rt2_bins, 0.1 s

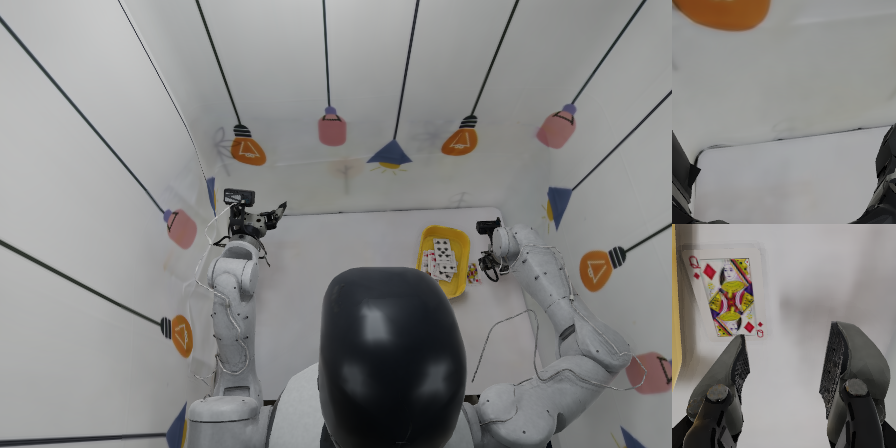R 451 -436 61, 9 -7 -99, 0 -100 7, 48. L 556 246 339, 95 -14 -26, -14 -99 2, 120. Camera 15 35 1258, 45 1 -89, -2 -100 -2

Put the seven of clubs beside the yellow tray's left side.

0 132 136 137 129 129 128 130 128 128 128 128 128 128 0
